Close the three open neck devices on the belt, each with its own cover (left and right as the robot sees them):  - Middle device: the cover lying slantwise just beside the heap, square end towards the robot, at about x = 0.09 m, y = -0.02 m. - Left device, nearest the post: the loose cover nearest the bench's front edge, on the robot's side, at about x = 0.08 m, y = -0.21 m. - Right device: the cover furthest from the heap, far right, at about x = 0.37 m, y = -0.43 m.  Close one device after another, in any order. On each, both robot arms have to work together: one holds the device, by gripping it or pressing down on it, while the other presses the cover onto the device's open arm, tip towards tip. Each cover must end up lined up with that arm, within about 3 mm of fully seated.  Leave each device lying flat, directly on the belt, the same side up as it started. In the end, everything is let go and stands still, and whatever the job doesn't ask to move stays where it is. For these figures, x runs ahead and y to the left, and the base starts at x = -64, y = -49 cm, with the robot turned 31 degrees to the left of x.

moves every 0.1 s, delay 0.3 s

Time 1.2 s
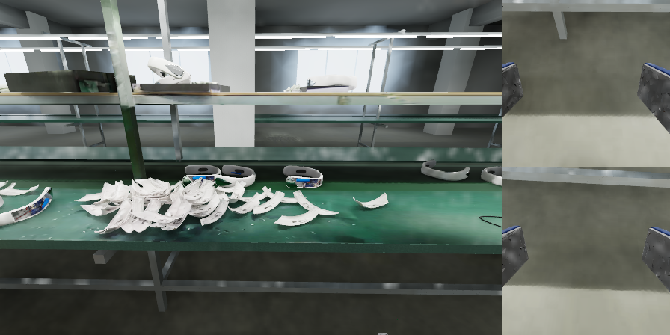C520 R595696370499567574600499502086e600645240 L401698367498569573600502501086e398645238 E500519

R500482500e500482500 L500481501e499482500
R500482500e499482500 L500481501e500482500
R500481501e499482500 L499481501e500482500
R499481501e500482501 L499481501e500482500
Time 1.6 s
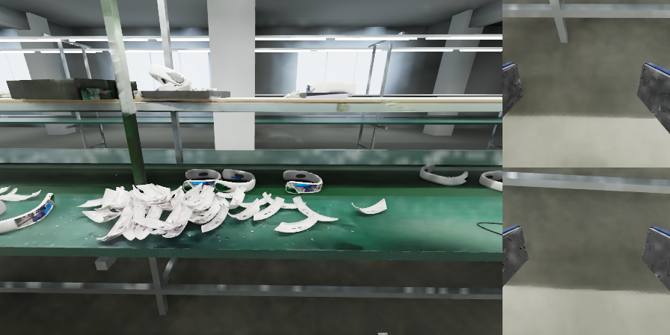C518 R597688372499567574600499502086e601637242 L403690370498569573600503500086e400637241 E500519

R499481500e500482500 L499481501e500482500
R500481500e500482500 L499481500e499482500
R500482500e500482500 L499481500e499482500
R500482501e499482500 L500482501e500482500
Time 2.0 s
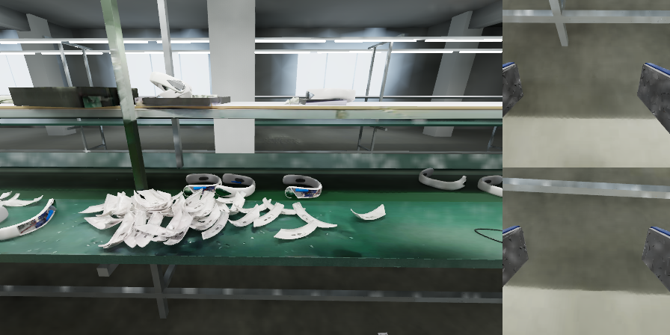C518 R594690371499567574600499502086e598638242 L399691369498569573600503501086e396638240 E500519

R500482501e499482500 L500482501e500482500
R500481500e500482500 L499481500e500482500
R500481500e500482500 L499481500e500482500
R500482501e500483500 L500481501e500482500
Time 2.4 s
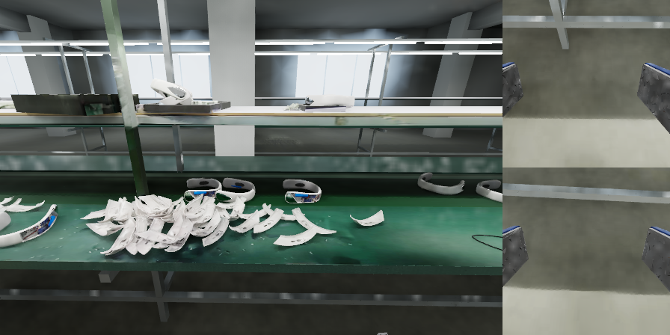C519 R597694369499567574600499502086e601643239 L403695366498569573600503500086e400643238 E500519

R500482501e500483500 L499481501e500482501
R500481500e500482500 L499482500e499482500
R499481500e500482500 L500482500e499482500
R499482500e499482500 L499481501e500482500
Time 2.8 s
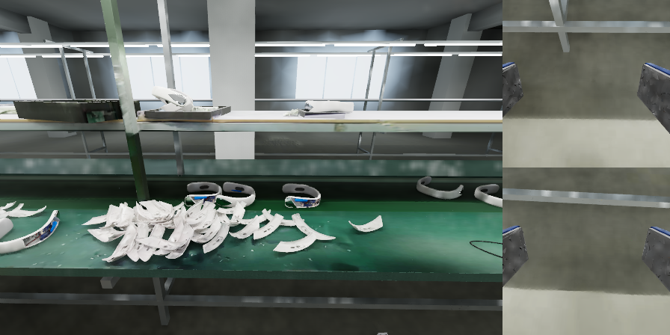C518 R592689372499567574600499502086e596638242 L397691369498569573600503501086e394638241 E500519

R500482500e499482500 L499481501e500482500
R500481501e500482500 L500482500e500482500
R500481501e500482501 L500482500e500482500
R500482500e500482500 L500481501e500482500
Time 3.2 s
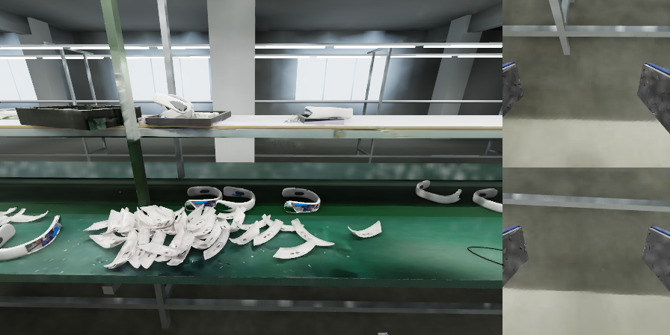C519 R597693370500567574600499502086e600642240 L402695368498569573600503500086e399642239 E500519

R500482500e500482500 L500481501e500482501
R500481500e500482500 L499481501e500482500
R500481501e499483500 L499482500e499482500
R499482501e499483501 L499481500e499482500
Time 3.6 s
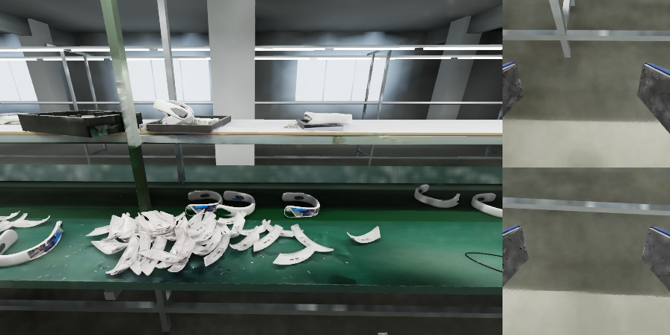C519 R600692369499567574600499502086e604641239 L405694366498569573600503501086e403641237 E500519

R499482500e500482500 L500482500e500482500
R500481500e500482500 L500482501e500482500
R500481500e500482500 L499481501e500482500
R500482501e500482500 L499481500e500482500
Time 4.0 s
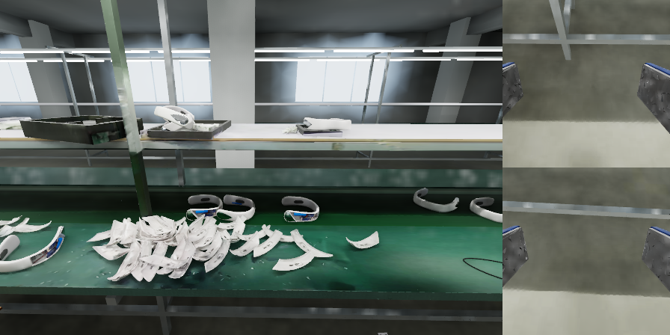C519 R597693370499567574600499502086e601642240 L402694367498569573600503501086e400642238 E500519

R500482501e499482500 L500481500e500482500
R500481500e499482500 L500481501e500482500
R500481500e500482500 L499482501e500482500
R499482500e500482500 L499482500e500482500
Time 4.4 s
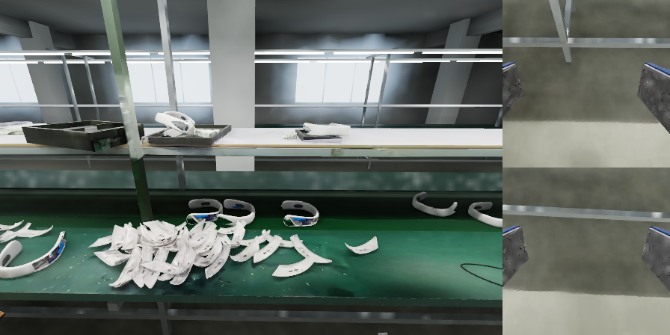C519 R596692369500567574600499500086e598641239 L401694369499569573600503499086e396641241 E500519

R500482501e500482500 L500481500e499482500
R500486501e500487500 L500486501e499487500
R500492500e500494500 L499493501e500494500
R500498500e499497500 L499498500e500497500
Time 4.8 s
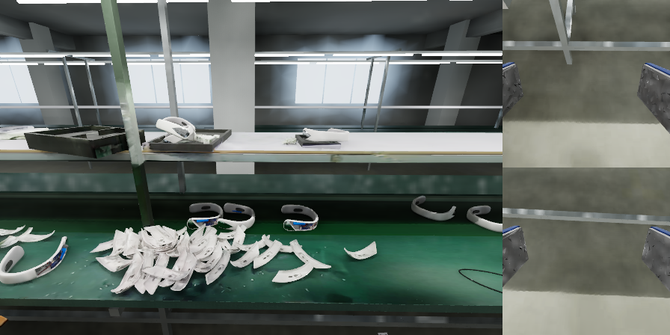C519 R596692371499567574600499502086e600641242 L401693369498569573600503500086e398641241 E500519

Re499497500 Le500497500
Re500497500 Le500497500
Re500497500 Le500497500
hold
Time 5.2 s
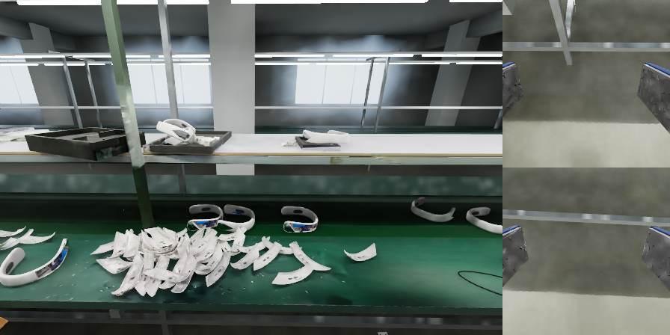C519 R595693370499567574600499502086e599642240 L401695368498569573600503500086e398642239 E500522

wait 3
E500663
E500663
E500616
E500546
E500509
hold
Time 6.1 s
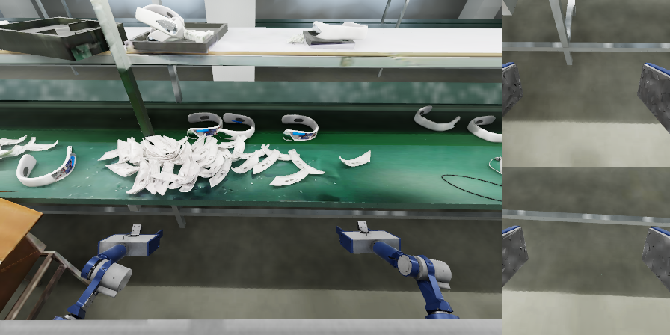C542 R596687364500567574600499501086e600637234 L402689363498569573600503500086e398636234 E500543

hold
R490491497501496504500 L502494495498502501500
R480482494501493509500 L505489490496504501500
R469471489501488514500 L509483484493507502500
R460463486502484518500 L511478478491509503500
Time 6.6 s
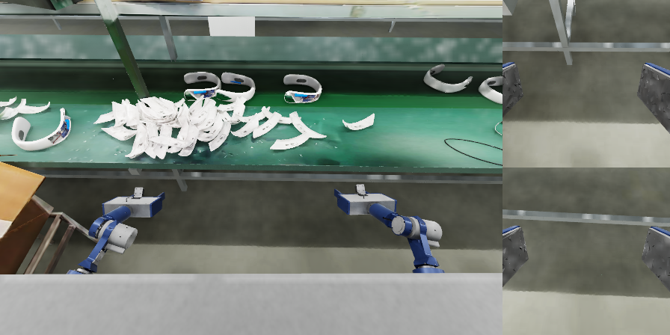C551 R595683367498566575600500502086e601633237 L402686366499569572600503499086e397633238 E500551

R458460485503484520500 L511476477491510503500
R458459485503484520500 L511476476490510503500
R458460485502484520500 L512476477490510503500
R458460485502484520500 L512476478491509503500
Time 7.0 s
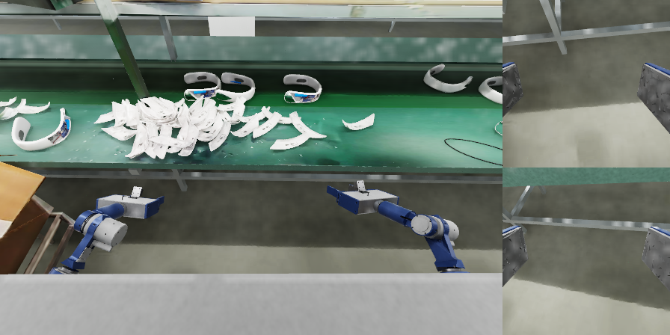C551 R581670363469560574595523521086e614630235 L406679357504577564599506487086e390632239 E500551

R458460485502484520500 L512476477491509503500
R458459485502484520500 L511476477491510503500
R457458485503484520500 L511475478491510503500
R457458486503484520500 L512474478491510503500
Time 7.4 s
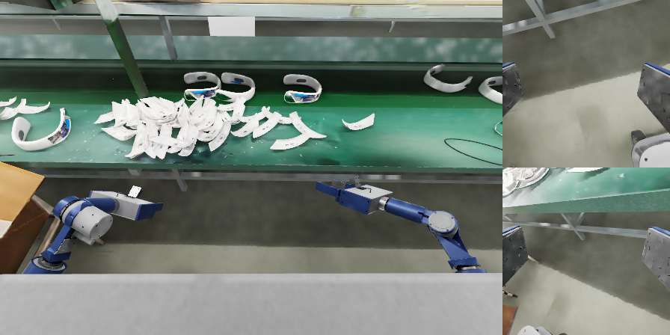C551 R562653356436543564576548544086e623627236 L411669347508586550596507472086e384630245 E500551

R458458486502483520500 L512475478491510503500
R458458485502483520500 L511476477490509503500
R457457485503484521500 L511475478491510503500
R458457485503484520500 L511475478491510503500
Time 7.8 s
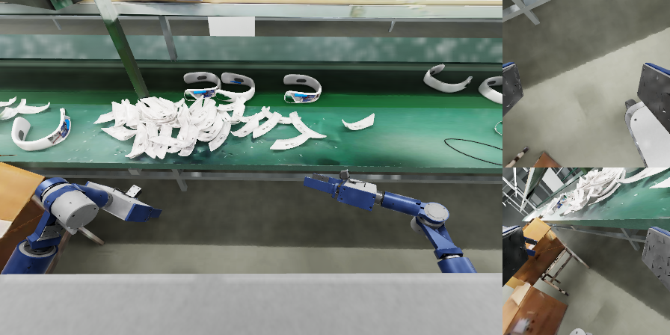C551 R543635349413518545545564562086e619628243 L416658336511593536590506457086e382627257 E500551

R458458485502484520500 L512474478491509503500
R458457485502484520500 L512474478491510503500
R467466488502487516500 L510480483493508502500
R477475492502490512500 L507485488495505502500
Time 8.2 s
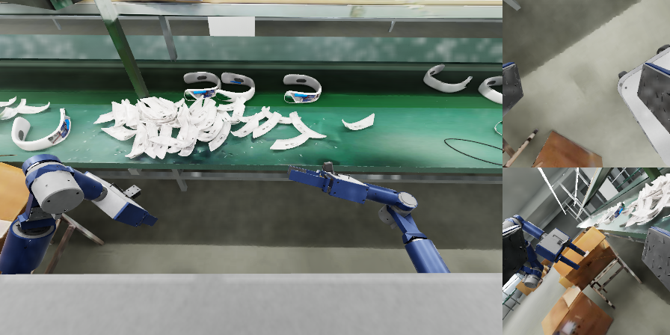C551 R525618342403488522508570571086e607630254 L420648326510597520582503443086e384624270 E500551

R488487496501495506500 L504492494498503501500
R497496500 L502497500
hold
hold
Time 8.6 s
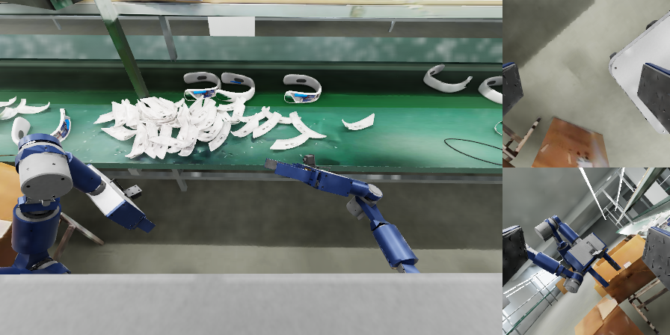C551 R512605338406467505480567572086e596628264 L424640319508599510576500435086e391620280 E500551

B504497500
B509495500
B513493500
B516491499
B516490500
B516490500
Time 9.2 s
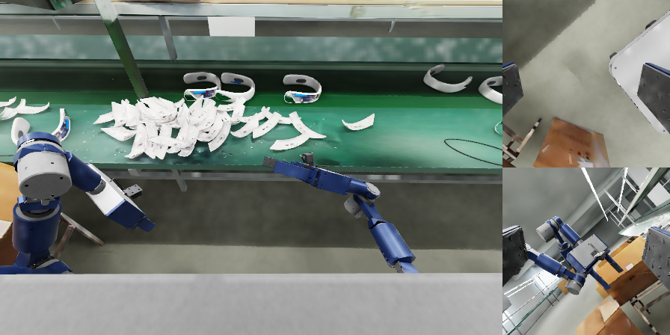C551 R512604339406466504479566572086e595628265 L424640320508599510576500435086e391620281 E500551

B516490500
B516490500
B516490500
B517490500
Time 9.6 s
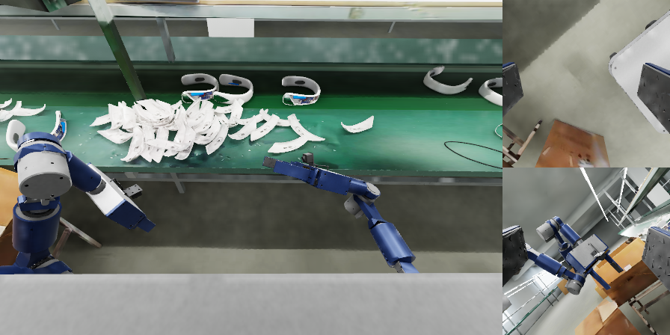C552 R512605336406466504479566572086e596629262 L425641317508599510576500435086e392621278 E500551

B517490500
B517490500
B516490500
B516490500
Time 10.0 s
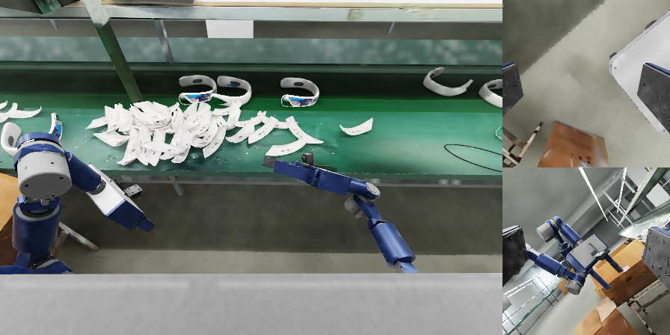C552 R513606336406466502478566572086e597630264 L425642315508599510577500436086e393622275 E500551

B516490500
B516491500
B516491500
B516490500
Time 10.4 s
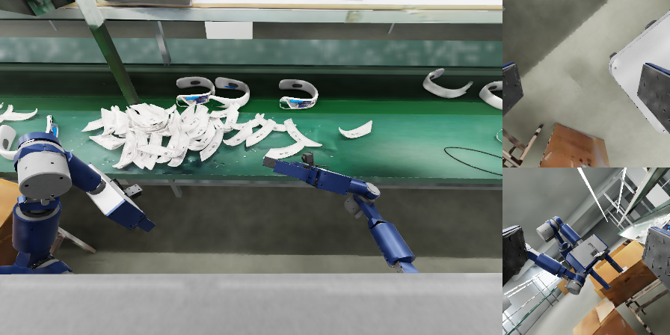C552 R512606336406466504479566572086e596629263 L425641317508599510576500435086e392621278 E500551

B516490500
B517490500
B517490500
B517490500
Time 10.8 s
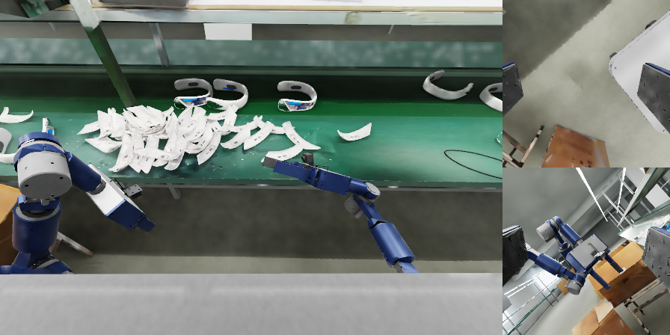C551 R512604338406466504479566572086e596627265 L425639318508599510576500435086e392620279 E500551

B516490500
B516490500
B516490500
B516490500
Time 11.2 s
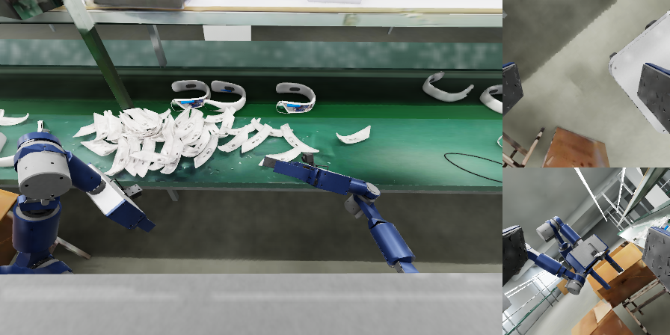C551 R510602338406466503478566572086e594626266 L423638318508599510577500436086e391618279 E500551

B517490500
B517490500
B517490500
B516490500
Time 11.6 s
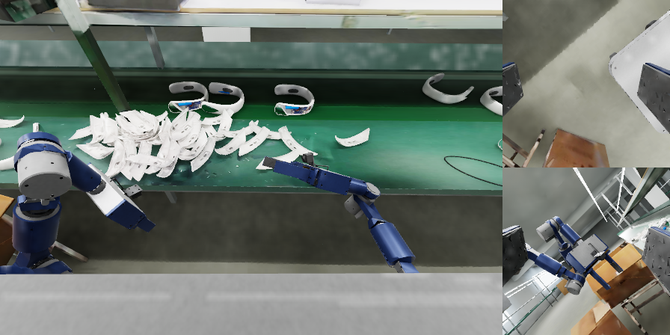C551 R512604338406466503478566572086e596627266 L425639317508599510577500436086e393620278 E500551

B516491500
B516491500
B516491500
B516490500
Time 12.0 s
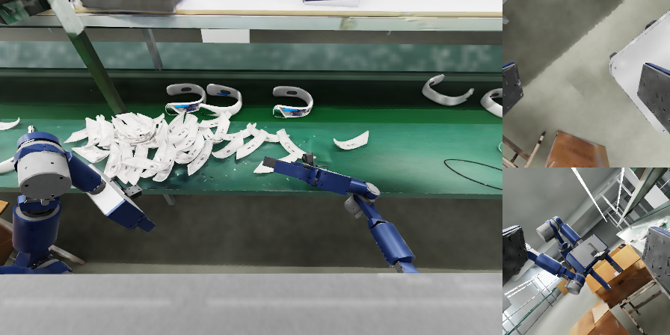C551 R512607334406466503479566572086e596631262 L425643315508599510576500436086e392623275 E500551

B517490500
B517490500
B517490500
B516490500
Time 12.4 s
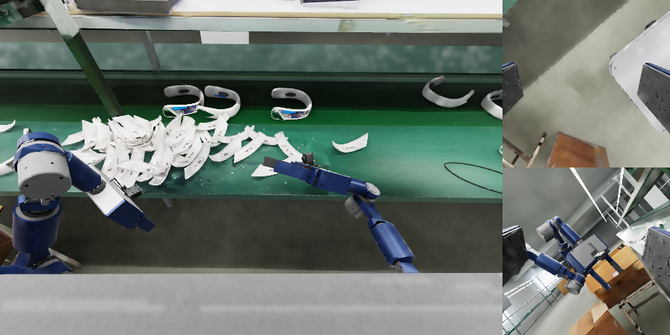C551 R513609339406466503478566572086e597633266 L425645318508599510577500436086e393625279 E500551

B516490500
B516490500
B516490500
B517490500
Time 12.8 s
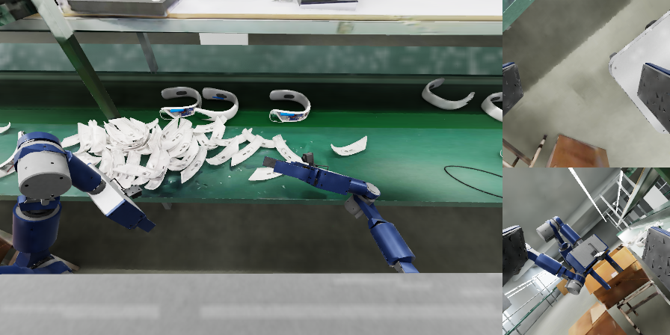C551 R511602336406466503478566572086e596626265 L424638316508599510577500436086e392618277 E500551

B517490500
B517490500
B516490500
B516490500
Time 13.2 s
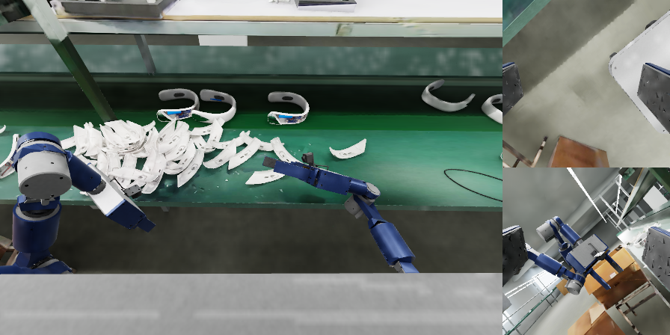C552 R516605339406466504479566572086e599628266 L428640320508599510576500435086e395621281 E500551

B516490500
B516490500
B516490500
B516491500
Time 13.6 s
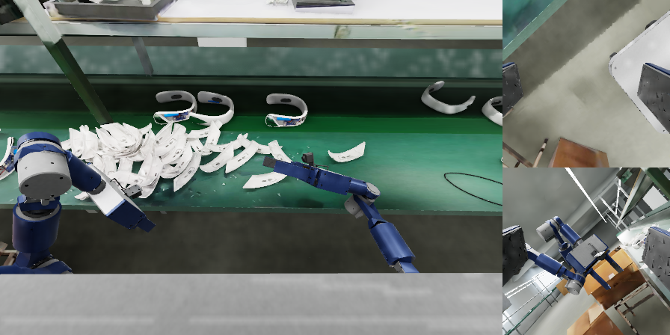C551 R512607337406466503478566572086e596630265 L425642316508599510577500436086e392622277 E500551

B516491500
B517491500
B517490500
B517490500
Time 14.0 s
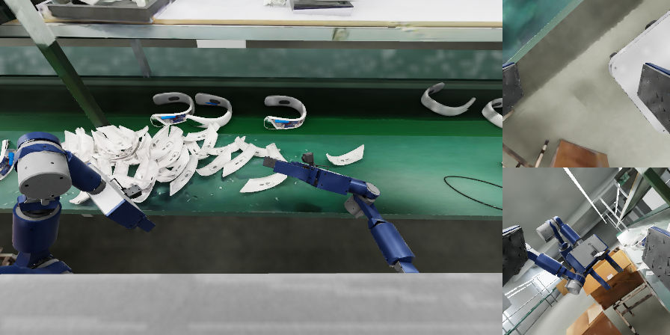C552 R511609336406466503479566572086e595633263 L423645316508599510576500435086e391625277 E500551

B517490500
B516490500
B516490500
B516490500
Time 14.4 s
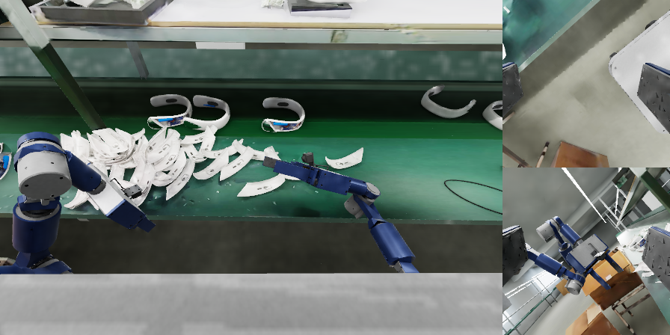C552 R509609339406466504479566572086e593633266 L422645320508599510576500435086e389625281 E500551

B516490500
B516490500
B516490500
B516490500
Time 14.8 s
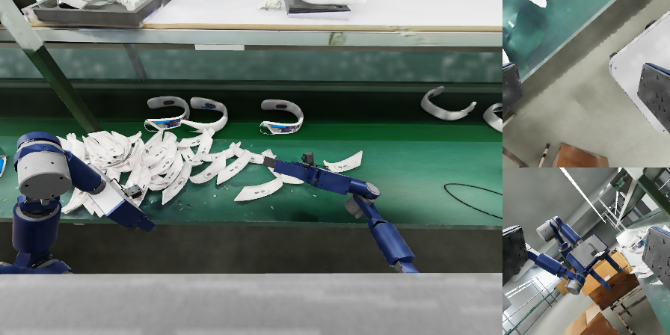C551 R510605338406466503478566572086e595629266 L423641318508599510577500436086e391621279 E500551

B517490500
B517490500
B517490500
B516490500
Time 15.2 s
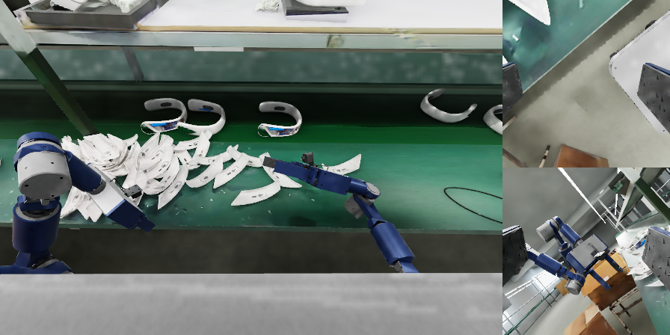C552 R509608337406466504479566572086e593632265 L422644317508599510576500435086e389624278 E500551

B516490500
B516490500
B516491500
B517491500
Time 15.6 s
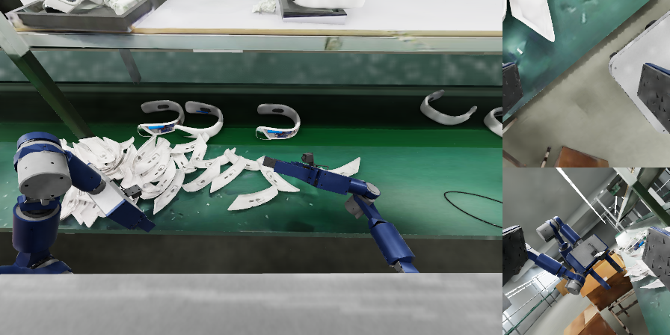C551 R514601338406466503479566572086e597625266 L426637319508599510576500436086e394617279 E500551

B517491500
B516490500
B516490500
B516490500
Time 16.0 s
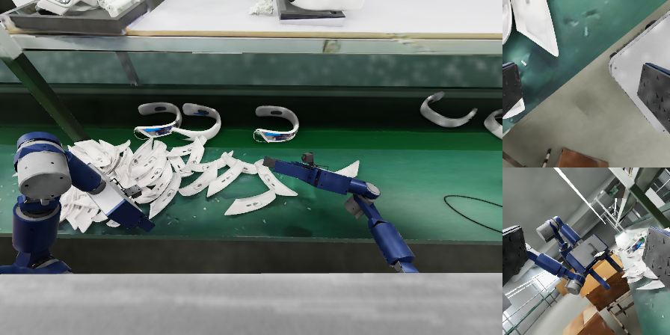C551 R511604339406466504479566572086e595628265 L424640319508599510576500435086e391620280 E500551

B516490500
B517490500
B517490500
B517490500
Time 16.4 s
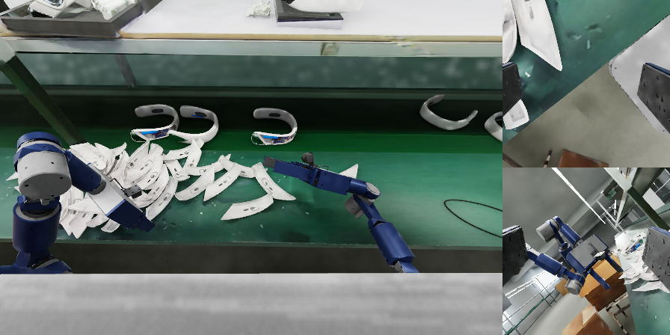C551 R513603336406466502478566572086e598627264 L426639315508599510577500436086e394619275 E500551

B516490500
B516490500
B516490500
B516490500
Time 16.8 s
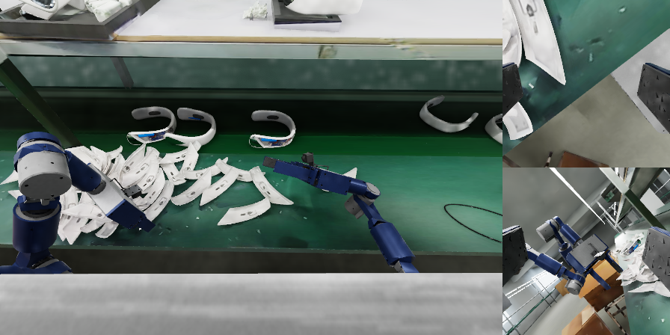C551 R513604337406466504479566572086e596628264 L425640318508599510576500435086e393620279 E500551

B516490500
B516490500
B517490500
B517490500
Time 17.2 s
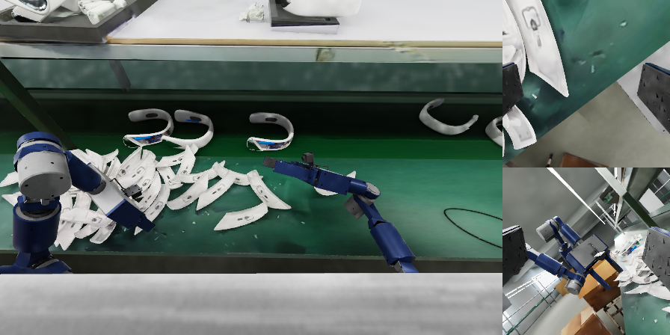C551 R510607341406466504479566572086e593631268 L422643322508599510576500435086e390623283 E500551

B517490500
B516490500
B516491500
B516491500
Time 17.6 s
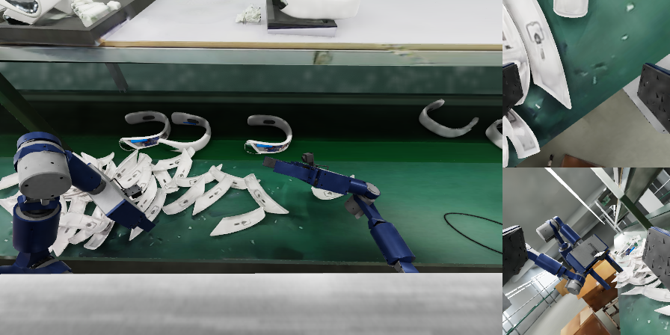C552 R510606335406466505480566573086e593630261 L423642317508599510575500434086e389622279 E500551

B516491500
B516490500
B517490500
B517490500
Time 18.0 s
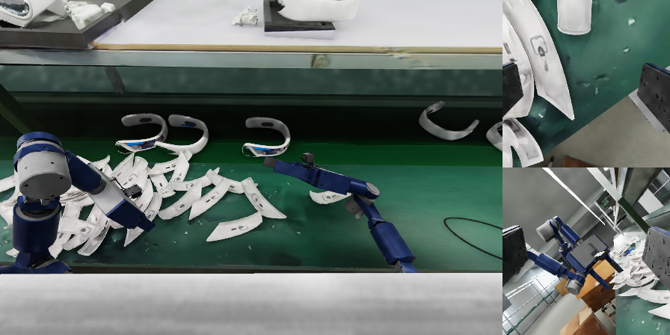C551 R511605338406466505480566572086e593629264 L423641320508599510575500434086e390621281 E500551

B517490500
B516490500
B516490500
B516490500
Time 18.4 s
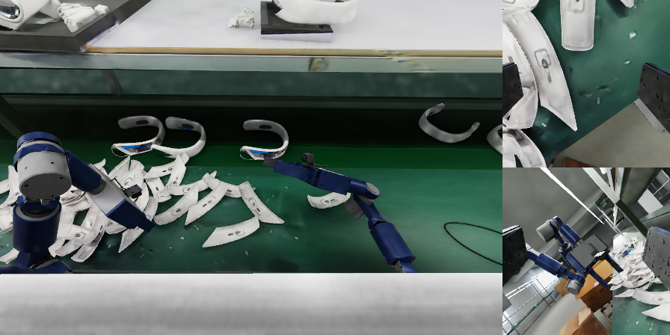C551 R510603336406466504479566572086e594627263 L423639316508599510576500435086e390619277 E500551

B516490500
B517490500
B517490500
B517490500
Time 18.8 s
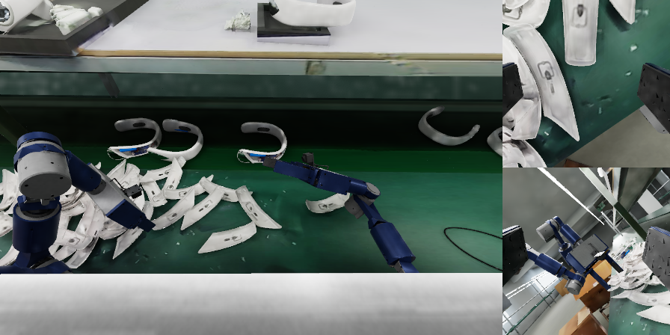C552 R511610334406466504479566572086e594633261 L423645315508599510576500435086e391626276 E500551

B516490500
B516490500
B516490500
B512493500
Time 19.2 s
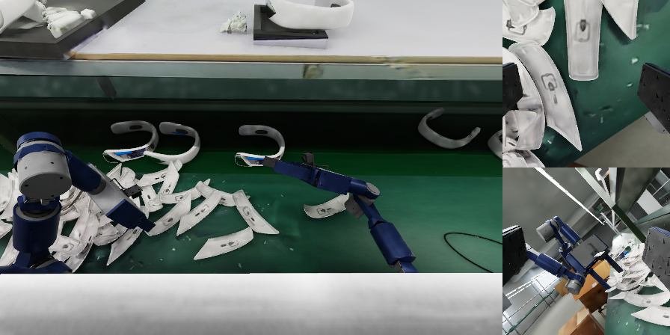C552 R513606339406466503478566572086e597630267 L425641318508599510577500436086e393622279 E500551

B508495500
hold
hold
hold
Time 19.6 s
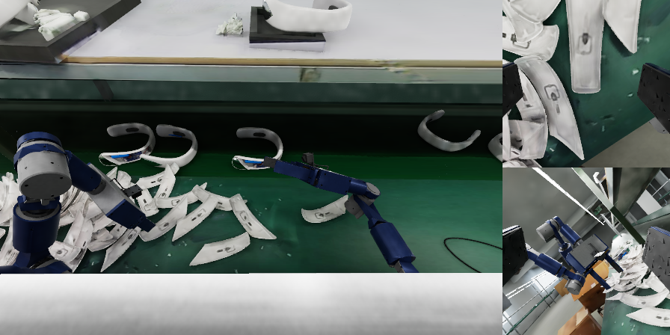C551 R509604338406466503479566572086e593627265 L422639318508599510576500436086e389619279 E500551

hold
L501507500498500501480
L502516501496500503480
L503522501494500505493
L503525501494499505500
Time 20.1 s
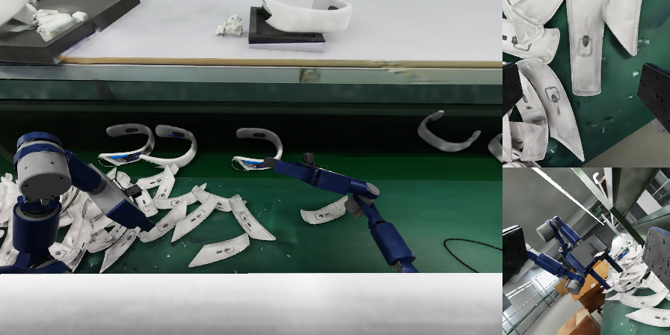C552 R511605339406466503478566572086e596629267 L424641319508599510577500436080e392621279 E500551

L503522501495500504500e495498501
L503518501495500504500e495497503
L501509501498500502500
hold
